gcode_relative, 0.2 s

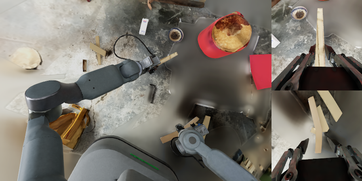R 244 -142 96, -3 -17 -98, -54 -82 16, 66. L 540 173 75, 50 -32 -80, -57 -82 -3, 27. Camera 295 184 1011, 5 2 -100, 47 -88 0

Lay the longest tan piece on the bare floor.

T1 G91 G1 X0.0 Y0.0 Z0.0 A0.0 B0.0 C0.0 S67.4
T2 G91 G1 X-57.5 Y-54.7 Z-10.0 A1.4 B2.4 C-15.0 S0.0
